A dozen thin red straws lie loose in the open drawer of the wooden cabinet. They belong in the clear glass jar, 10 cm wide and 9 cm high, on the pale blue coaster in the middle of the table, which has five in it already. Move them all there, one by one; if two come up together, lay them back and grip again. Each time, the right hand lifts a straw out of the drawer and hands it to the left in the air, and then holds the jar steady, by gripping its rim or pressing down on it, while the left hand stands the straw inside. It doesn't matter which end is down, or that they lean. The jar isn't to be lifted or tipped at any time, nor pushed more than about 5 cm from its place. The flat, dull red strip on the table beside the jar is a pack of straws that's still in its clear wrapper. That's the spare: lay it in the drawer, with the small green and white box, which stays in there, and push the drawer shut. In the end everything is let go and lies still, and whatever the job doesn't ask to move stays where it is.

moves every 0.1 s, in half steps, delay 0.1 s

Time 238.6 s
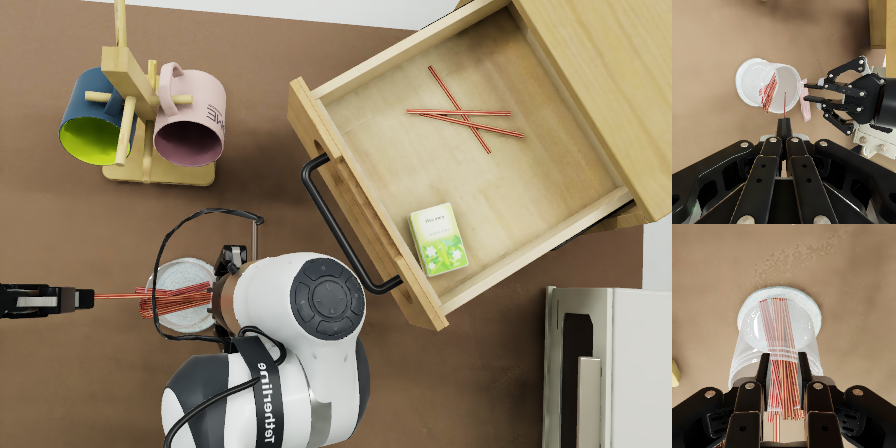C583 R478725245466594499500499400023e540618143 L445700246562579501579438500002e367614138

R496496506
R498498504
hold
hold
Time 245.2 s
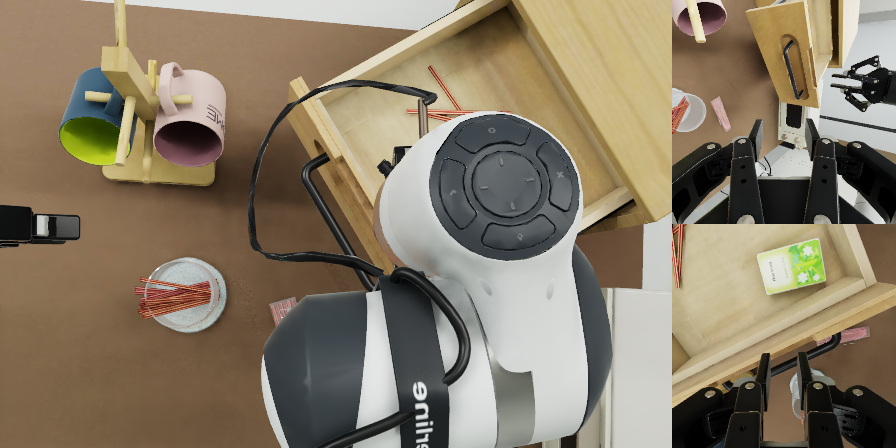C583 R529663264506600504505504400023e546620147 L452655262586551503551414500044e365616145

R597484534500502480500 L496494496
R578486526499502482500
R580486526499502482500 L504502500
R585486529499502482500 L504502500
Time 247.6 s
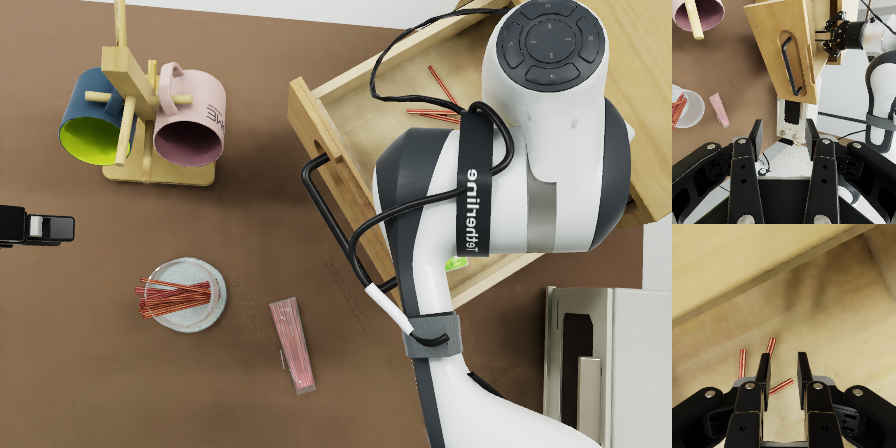C583 R569689293531595505508503400023e550640172 L452654262587550501550413501044e365616145

R516508519505506492500
R515504515503506492500
R515504513504506494500
R515504513506506494500
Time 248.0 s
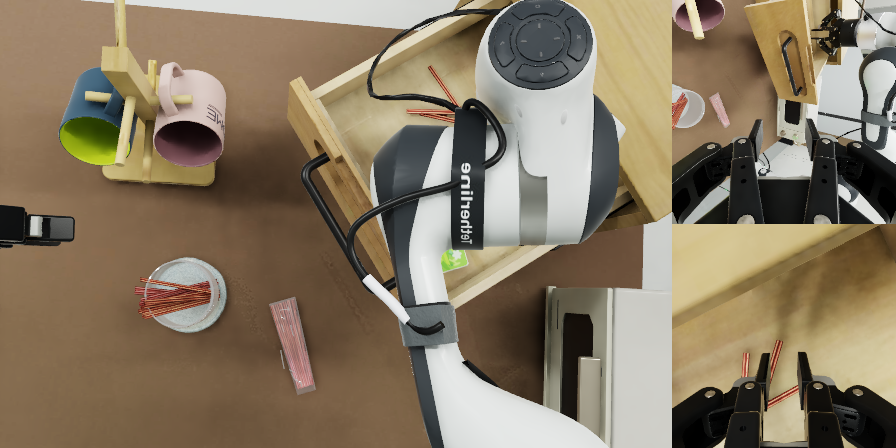C583 R569693294531595505509502400023e550642173 L452654262587550501550413501044e365616145

R515504513506506494500
R515500511506506494500
R513498507506506494500
R512494505504506494500
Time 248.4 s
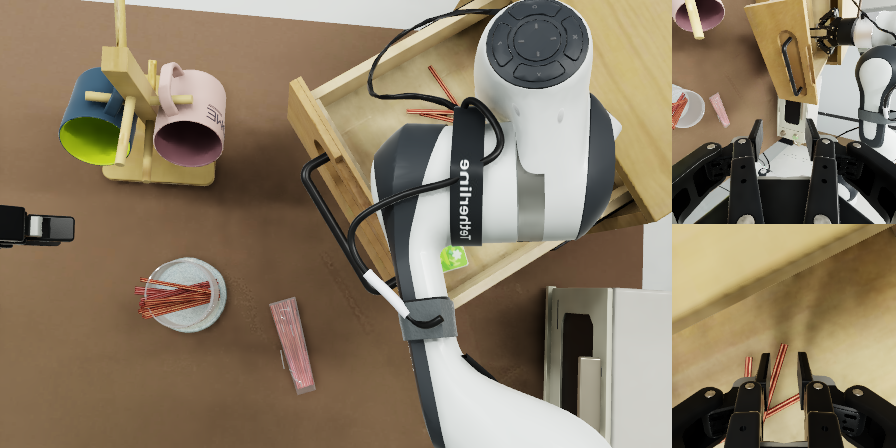C583 R569695296531595506509503400023e550642173 L452654262587550501550413501044e365616145

R512492503504506494500
R512490503504506494500
R512490503504506494500
R510490503504506494500
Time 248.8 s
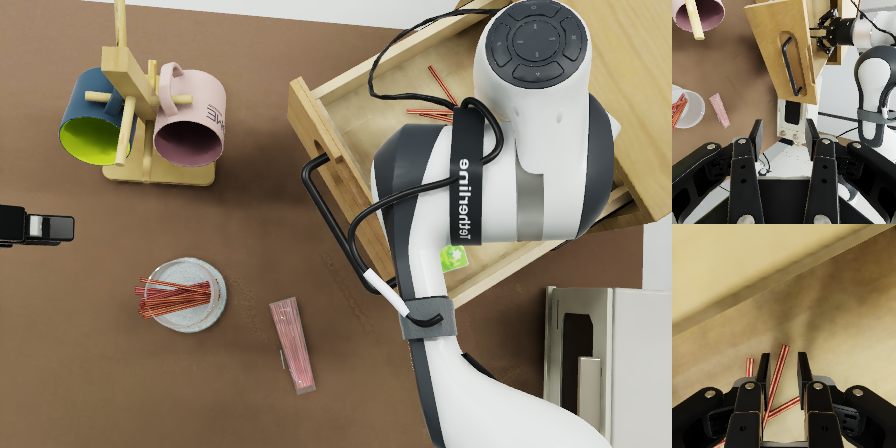C583 R570695296531595506508503400023e550643174 L452654262587550501550413501044e365616145

R508490501504504494500
R504492502
R500494500
R498496498
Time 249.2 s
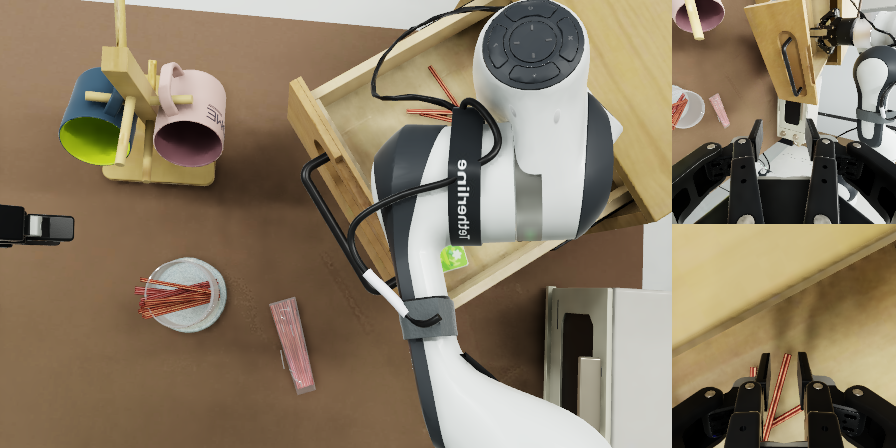C583 R571695296534594506506505400023e550643174 L452653262586550501550413500044e365616145

R498496498
R498498498
hold
hold
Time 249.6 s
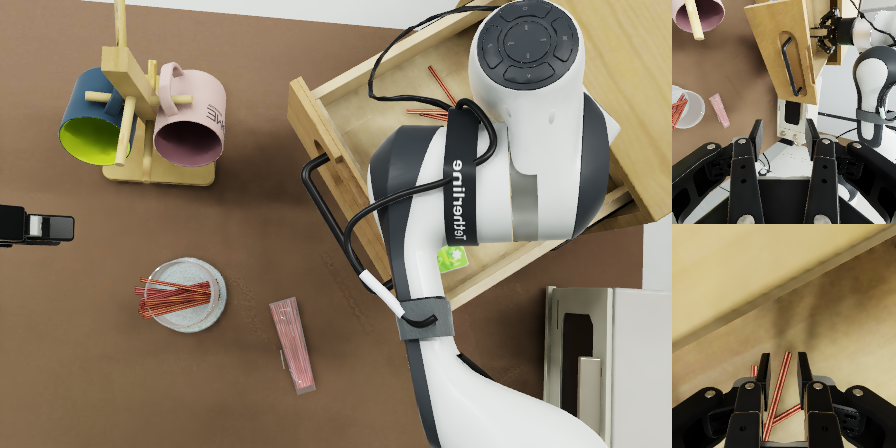C583 R571694297534594507506505400023e549643173 L452653262586550501550414500044e365616145

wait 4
R500508496
R500514496
R500520498
R500522498
R500524498
R500524496
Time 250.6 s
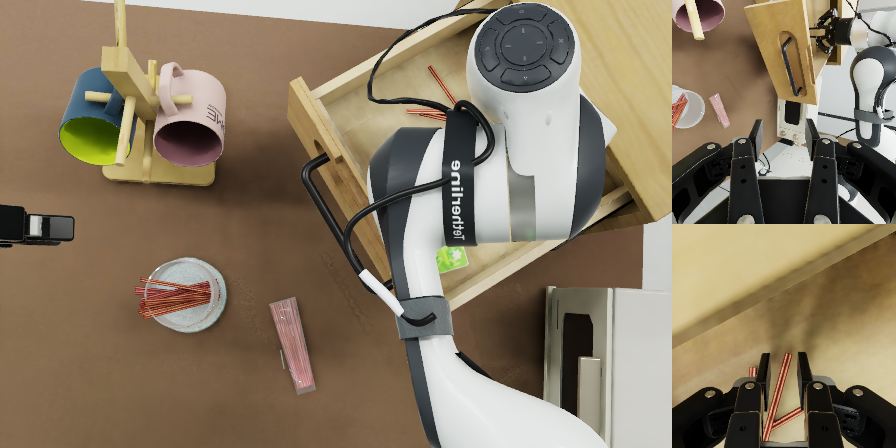C583 R571697297534594506506505400023e549642173 L452654262586550501550414501044e365616145

R500516496500500500477
R500508496500500500477
R500506494500500502477
R500506496500500502494
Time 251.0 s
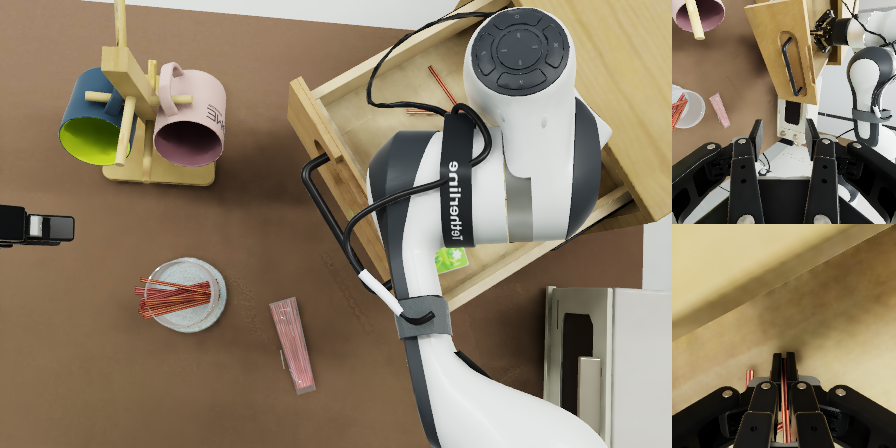C583 R571698296534594506506505400003e549642173 L452654262586550501550414501044e365616145

R500506496
R500506496
R500506498
R500506498
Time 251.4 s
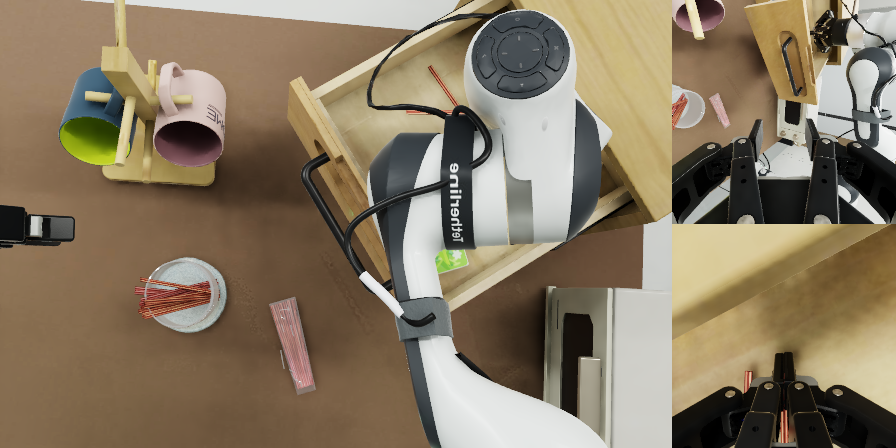C583 R571698296534594507507505400003e549641173 L452654262586550501550414501044e365616145

R498506498
R498506498
R498504498
R498476494
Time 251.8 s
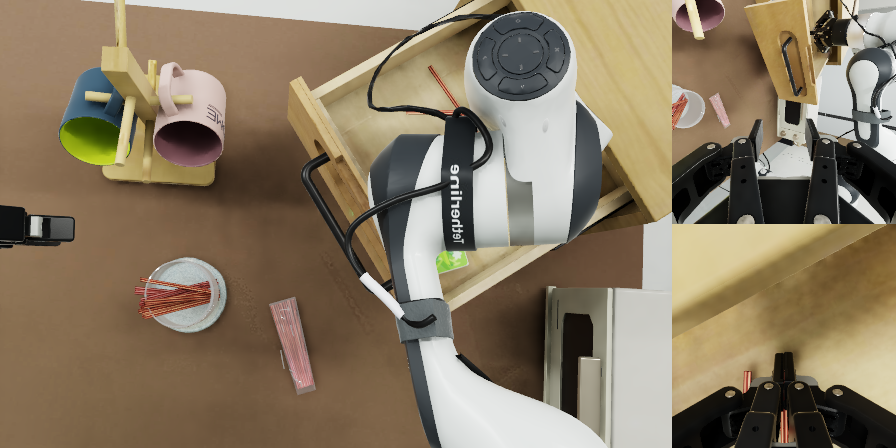C583 R571698296534594507507505400003e549641172 L452654262586550501550414501044e365616145

R497446490
R497438488
R496418476498500504497
R493408466497500508497
R491406459495500510497
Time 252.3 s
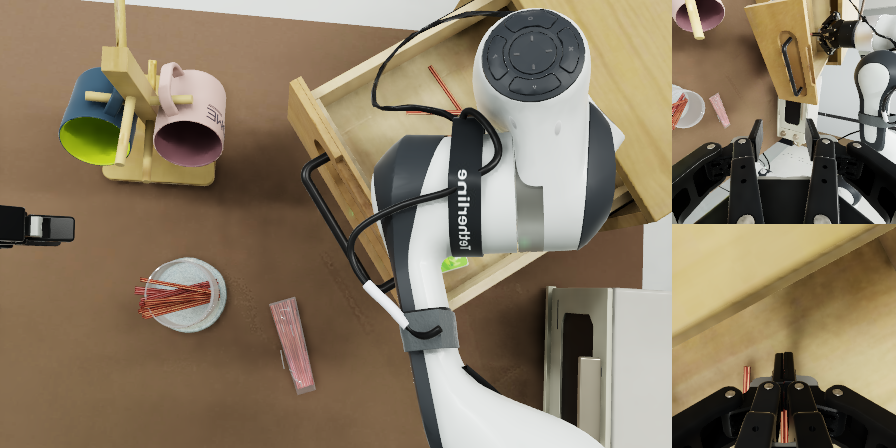C583 R571692294534594507505506400003e550639171 L452654262586550501550414501044e365616145

R486404451495498514497
R482406447495496516497
R477408444495496518497
R478430456495496514497
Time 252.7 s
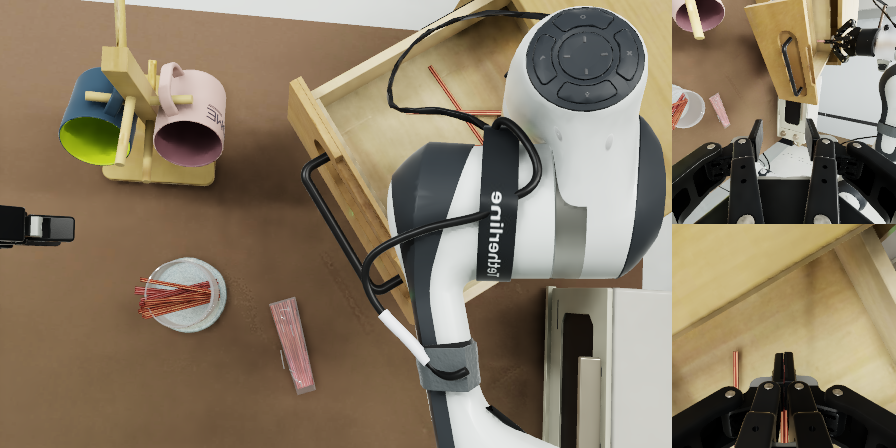C583 R570679288529595506503505400003e550634167 L452654262586550501550414501044e365616145

R458442457495494516497
R440452457495494516497
R424454452495494518497
R439464459495496514497
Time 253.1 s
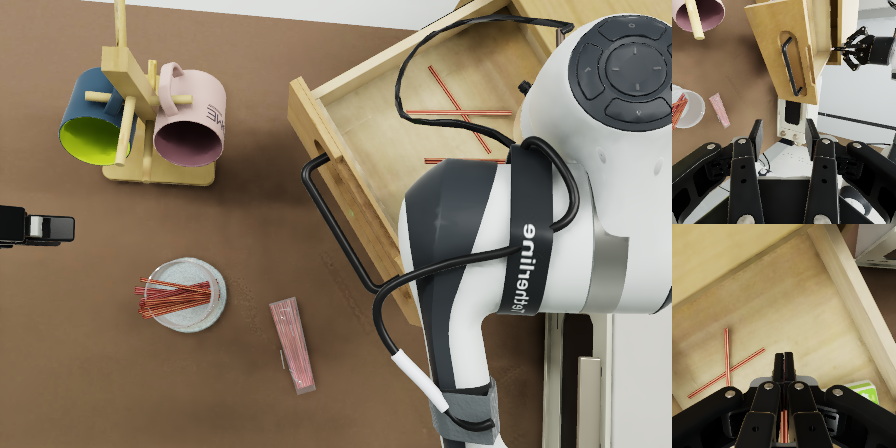C583 R565671282523597506503505400003e550630163 L452654262586550501550414501044e365616145

R431470459495498514497
R419478462495500514497
R405482463495500514497
R421484470497500512497
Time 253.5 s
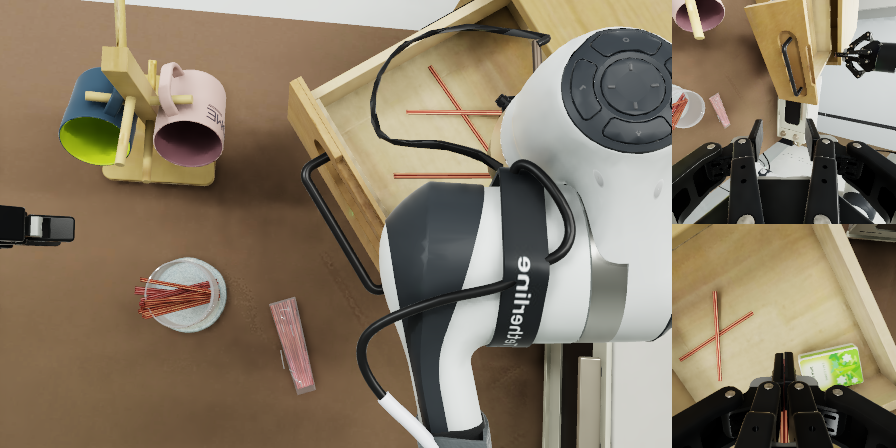C583 R553668277515599505504504400003e549627159 L452654262586550501550414501044e365616145

R419486470497500512497
R417488470495500514497
R407488469495502516497
R426488474495500512497
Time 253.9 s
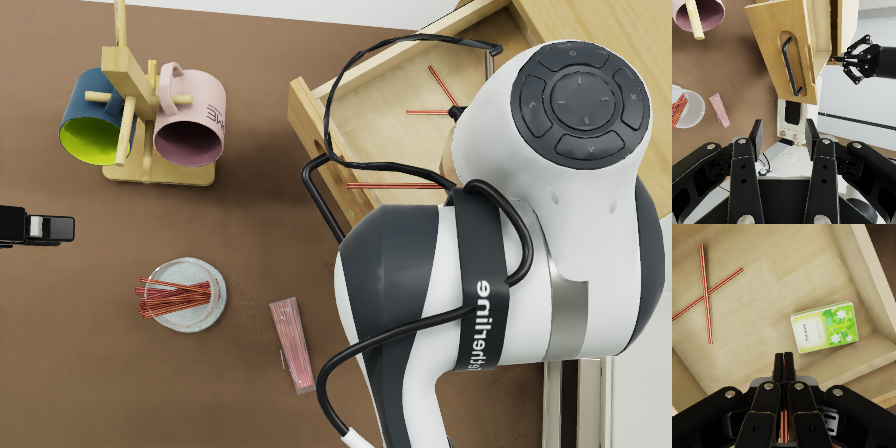C583 R543667275510599504504504400003e547626157 L452654262586550501550414501044e365616145

R424488474497500512497
R418488474495500514497
R407488471495502516497
R426488476497500512497
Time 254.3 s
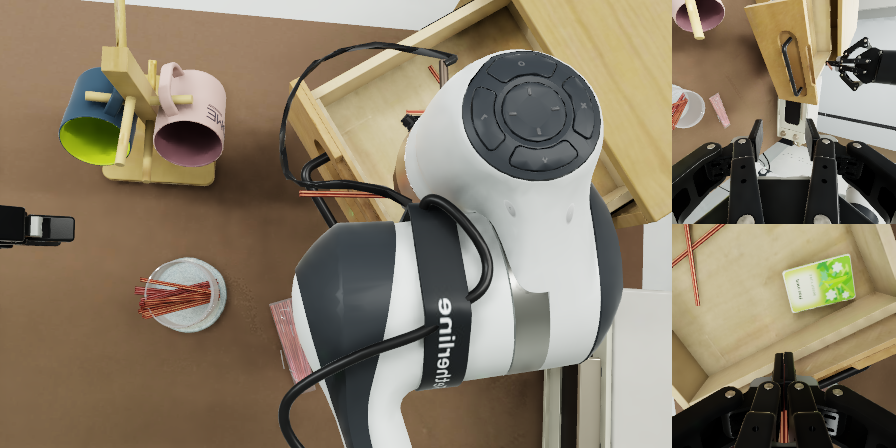C583 R531668272504600503503503400003e546625156 L452654262586550501550414501044e365616145

R424490476497500512497
R418490476497500514497
R408492477497502516497
R426492484499500514497
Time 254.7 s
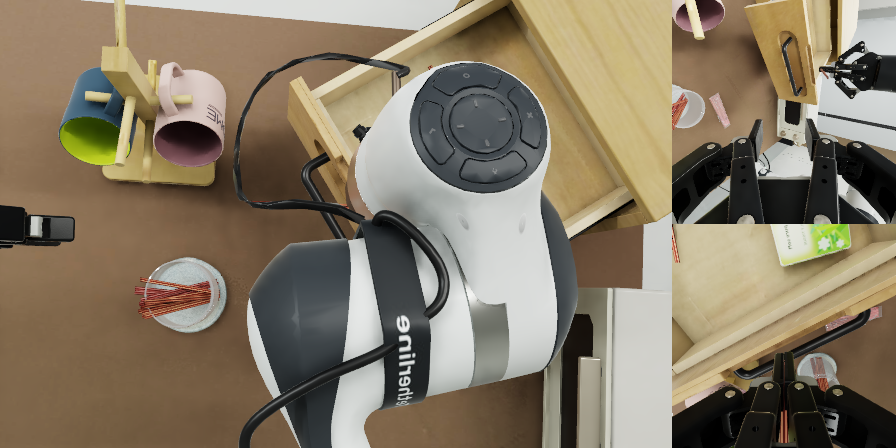C583 R519668269498600501502501400003e544625155 L452654262586550501550414501044e365616145

R422494484501500514497
R419498486501500514497
R409500485501502516497
R425496488501502514497
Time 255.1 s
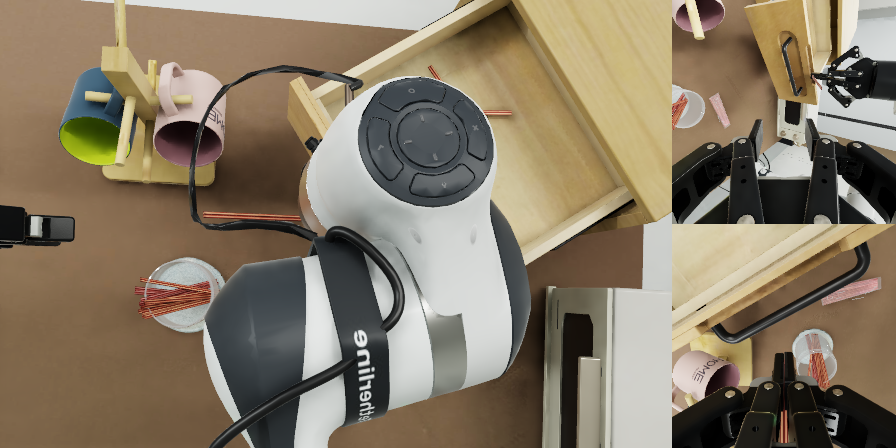C583 R506670266492600500502500400003e542624153 L452654262586550501550414501044e365616145

R423500488501502514497 L512506499
R425500488501500514497 L520512500
R425502488501500516497 L526516500
R439498491501500512497 L524514500
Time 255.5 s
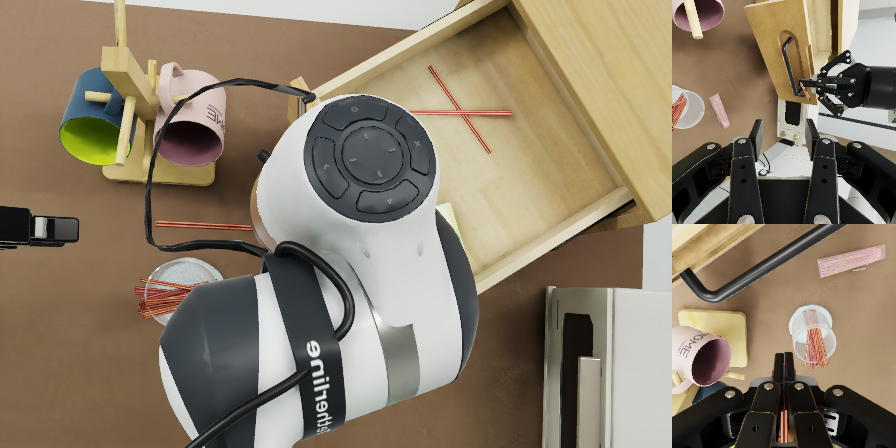C583 R496672264487599499501499400003e541624152 L453654261586550501550414501044e365616145

R447496494501500512497 L528516504
R456494496501500510497 L529516506
R458494497503502510497 L531518506
R462492499503502510497 L531518508
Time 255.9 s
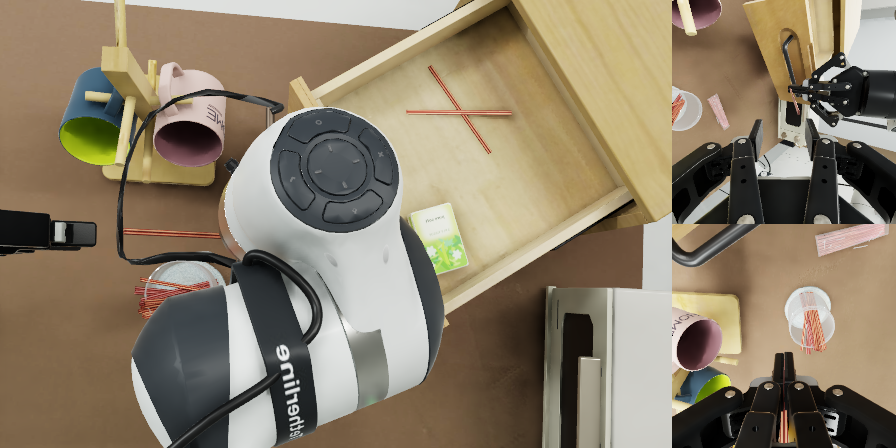C583 R489674262483599498501498400003e540623152 L456656261586551501551414500044e366616145

R472490500503500508497 L525514508
R480486502502500506497 L523512508
R486484503 L521510508
R488482505 L523510508
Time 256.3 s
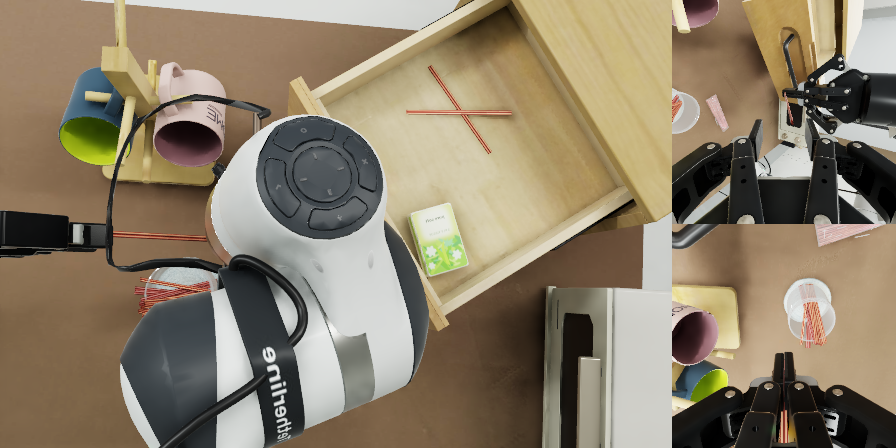C583 R486675261481598498501498400003e539623151 L459658261586551501551414500044e367616146

R488482505 L525512508
R488482505 L525512508
R490484505 L519510509
R494488504 L515506509
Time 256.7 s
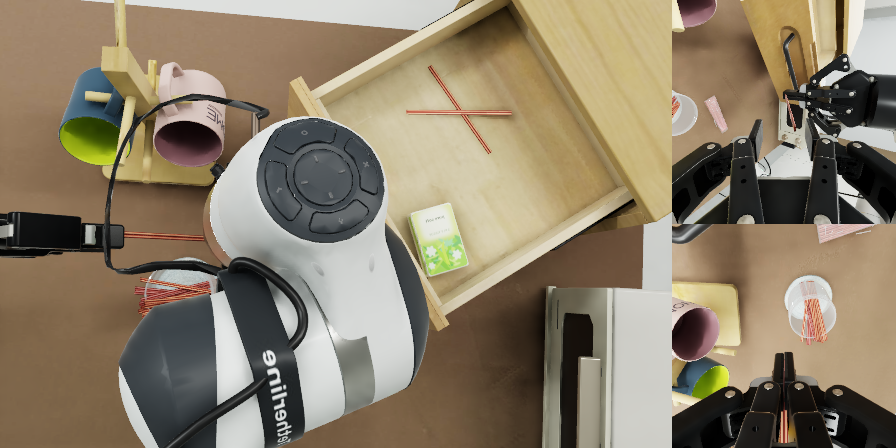C583 R486674262480598499501499400003e540623151 L461659261586551501551414500044e367617146

R496492504 L511504509
R498496504 L509502509
R500498506 L509500509
R500500504 L509500509
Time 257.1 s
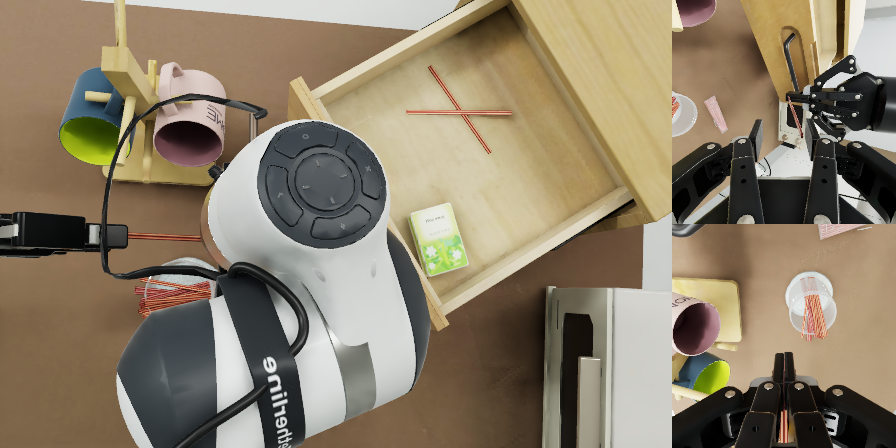C583 R485673261480598500501500400003e540623151 L461660261586551501551414500044e367617147

R500500504 L509500507
R500502504 L507498507
R500502504 L503496508
L500494506
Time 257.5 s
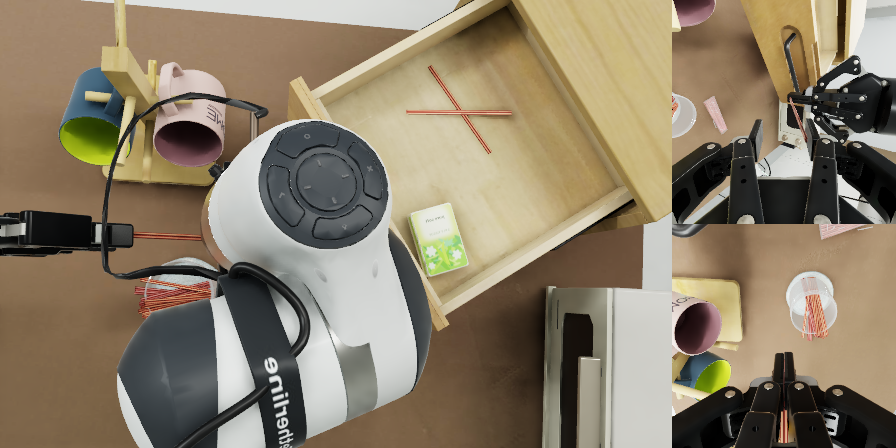C583 R485672262479598500501500400003e540623151 L463661261586551501551414501044e368617147

L498494504
L498496500
hold
hold
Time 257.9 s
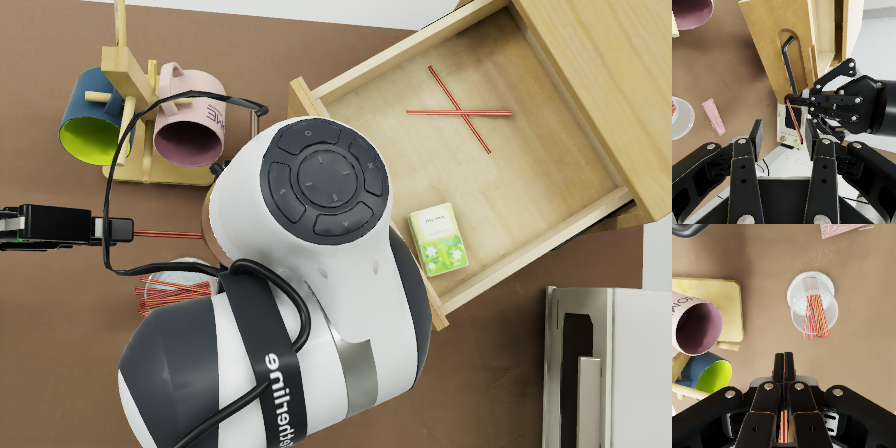C583 R485673262479598500501500400003e540623151 L463660262586550501550414501044e368617148

hold
hold
hold
hold
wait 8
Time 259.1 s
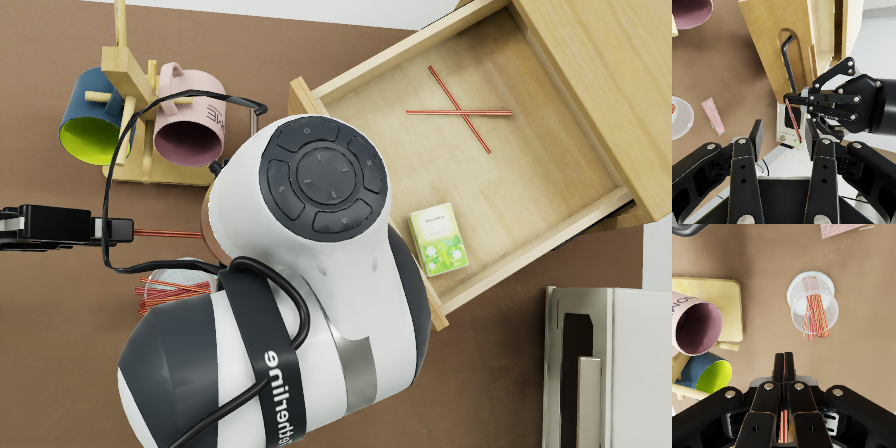C583 R485673262479598500501500400003e540623151 L463660262587550501550413501044e368617148

hold
hold
L506490500499500514477
L512482501500500528477
L512482503500500528460
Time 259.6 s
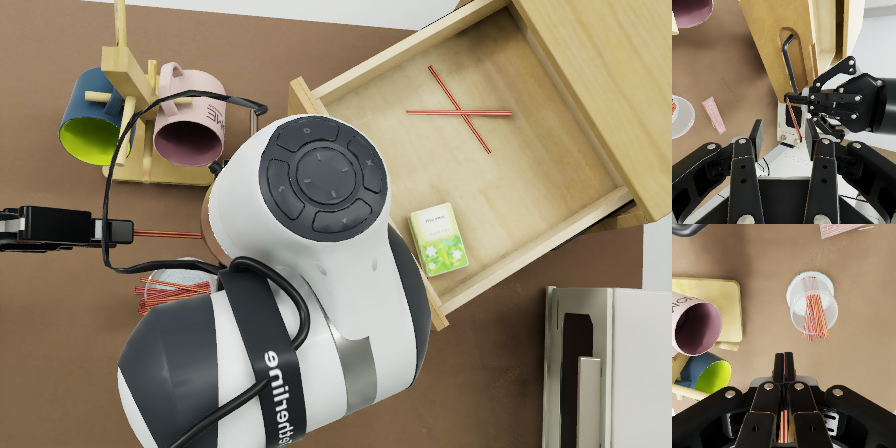C583 R485673262479598499501500400003e540623151 L462660261584554500554416500028e368617148

L515482507499500518471
L511494509499500510479
L505504512498498506491
L505506512498498506500
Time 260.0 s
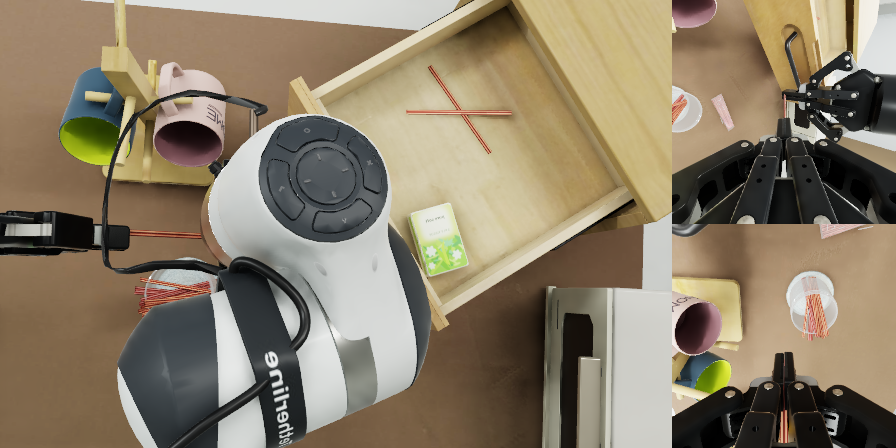C583 R485673262479598499501500400003e540623151 L464657261581558500558419500002e368617148

L505506512498498506500
L505506512
L503506510
L501508508
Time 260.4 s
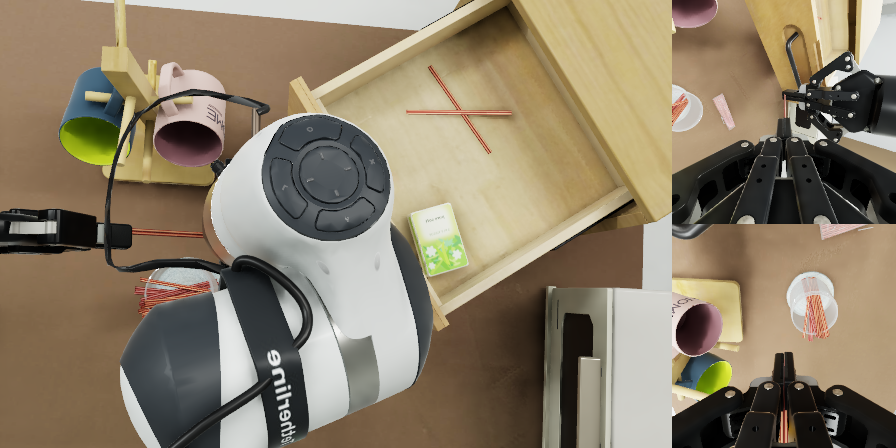C583 R485673262479598499500500400003e540623152 L464657261580560500560420500002e369618149

R496498498 L499506508
R496496496 L498506506
R496496496500498500520 L496504506
R496496496500498500520 L496504506
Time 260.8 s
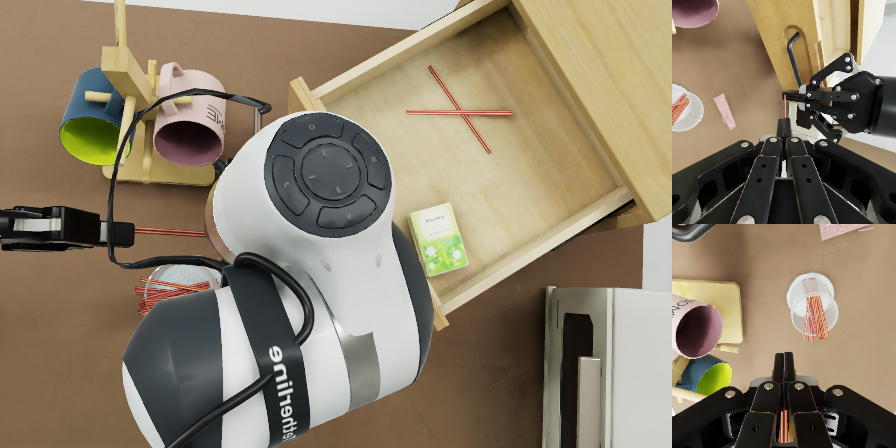C583 R486673262479598499500499400003e540623152 L465657261580560500560420501002e369618150

R496496496500498500520 L496504504
R500498498500500500508
R504502500 L504492500
R508504501 L504488498
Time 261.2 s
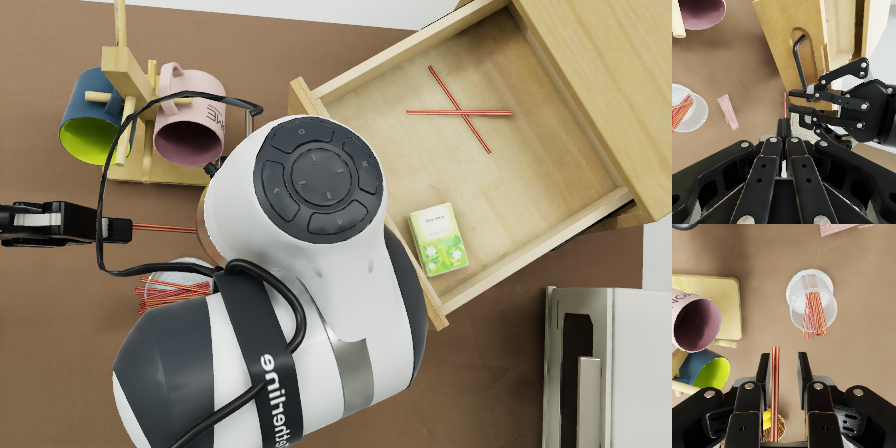C583 R484672262479598499501500400023e539623151 L464659262579561500561421501002e369618151

R508504501 L504490498
R508504501 L502492498
R506504502 L502496496
R504504502 L500498496
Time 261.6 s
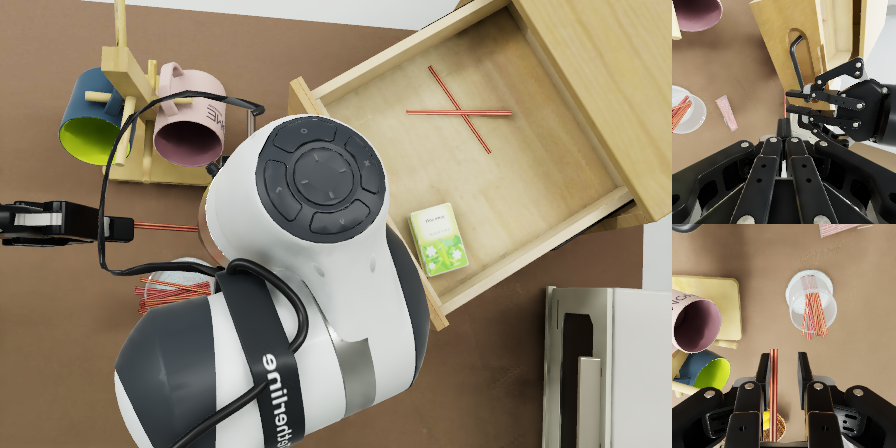C583 R485672262479598499501500400023e539623151 L464658263579561500561421501002e369618151

R502504502 L500498496
R498516496 L475508492500500502498
R495530492500500502500 L451520490498500506498
R491548487 L434542483499500510498
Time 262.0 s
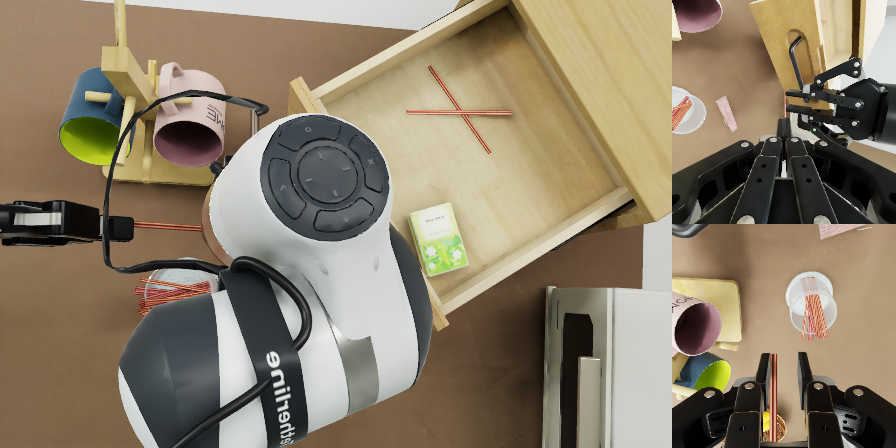C583 R485674261480598498501498400023e540623151 L463658263579561501561421501002e369618150

R487560485502500506500 L422562474499502514498
R487558483505500508500 L425570468499504516498
R486568475505498508500 L437580459501504516498
R485574469507498507500 L448586452501506516498
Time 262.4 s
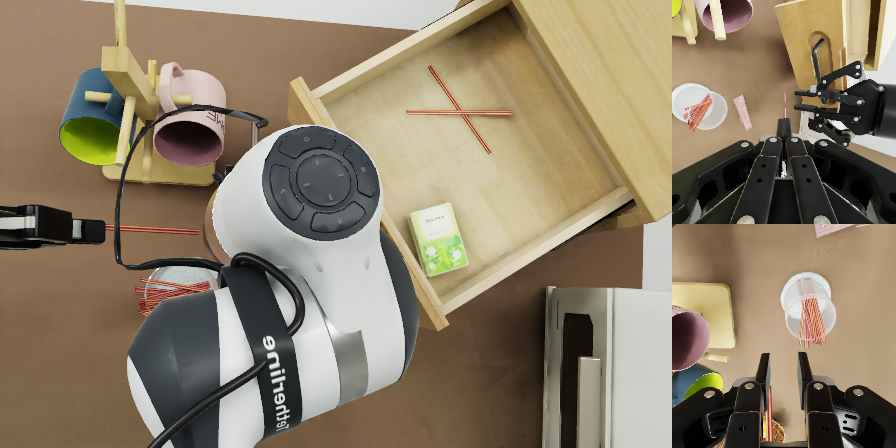C583 R484682260478597497500497400023e540622150 L455665262576565502565424503002e368617147

R483578467507496507500 L456590451501504516498
R481582463507496509500 L460594453501504518498
R479584460507496509500 L464596455503502518498
R479582460507498509500 L468594454503502518498
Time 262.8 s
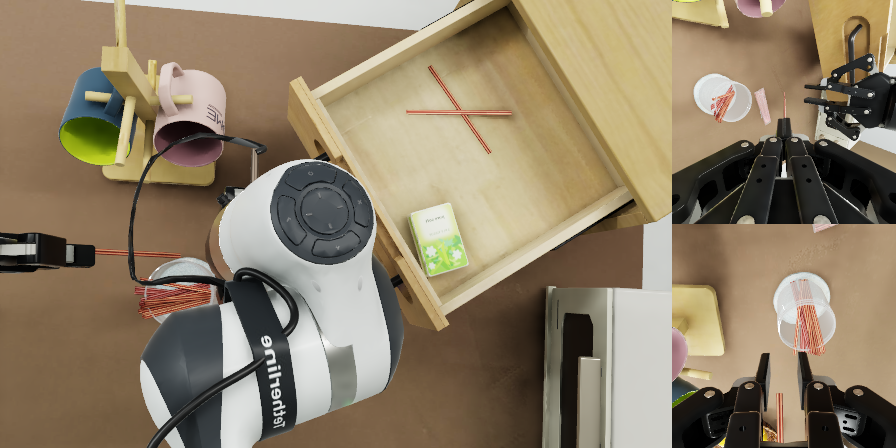C583 R482694257475597496500496400023e541620147 L450678257572570500570428503002e367616144

R481582457509498509500 L474590456503502518498
R479582458509498509500 L478584456503504516498
R481578457509496507500 L481578457503504516498
R485550467508496505500 L483554467505504512498
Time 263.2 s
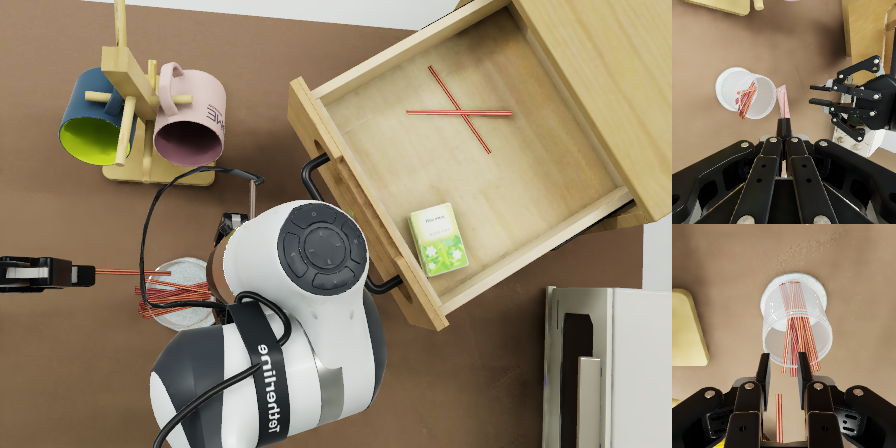C583 R480708251471596496499496400023e541619144 L448690252567575500575433503002e367615141

R486542477508496505500 L486542473505504510498
R489536485508496505500 L486532477505504508498
R489536489508498505500 L486530479503504508498
R489534491508498505500 L488528481503504508498
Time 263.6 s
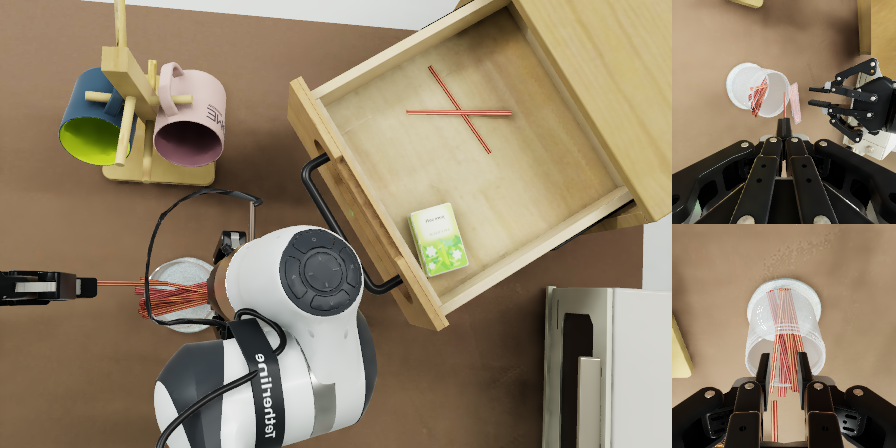C583 R479717248469595496500496400023e541618143 L446697249564577500577436503002e367614140

R487528493508496505500 L491524483503504508498
R488522497508496505500 L493518487504504506498
R488518501508496505500 L493512489504504504498
R488518503508496503500 L493508491502504504498
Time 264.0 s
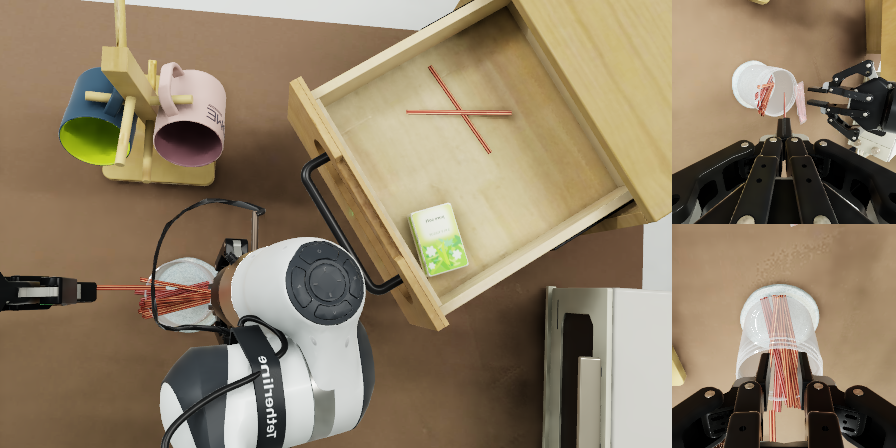C583 R479721246468595497499496400023e541618143 L446699248563578501578437503002e367614140

R488518505508496503500 L495506490502504504498
R486518505506496504500 L495506490502504504498
R487518507506498504500 L495506490502504504498
R487512509506498504500 L495504492
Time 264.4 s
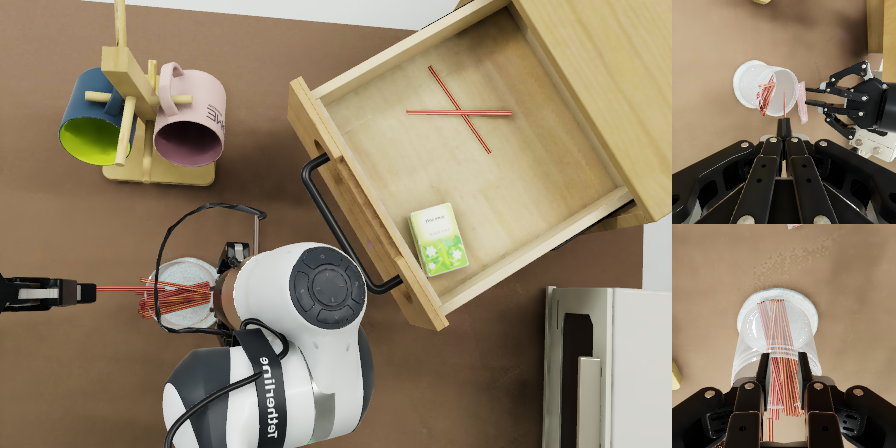C583 R479724245467594497500496400023e541618144 L445700248562578501578438503002e367614139

R487508509508496503500 L496502494
R487504509508496503500
R487502509508496503500
R487502509506496504500
